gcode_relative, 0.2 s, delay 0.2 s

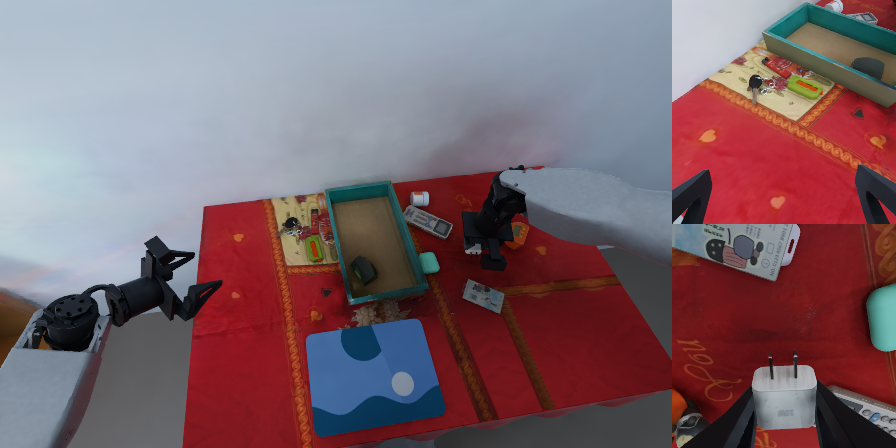R 515 -320 78, 0 -1 -100, 25 97 -1, 34. L 478 278 188, 55 -67 -50, -77 -63 1, 89. Base. Head -8 56. Camera 171 53 775, 54 -7 -84, -13 -99 -1

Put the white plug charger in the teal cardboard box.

T1 G91 G1 X2.1 Y42.2 Z5.7 A1.1 B-0.2 C-9.6 S20.4
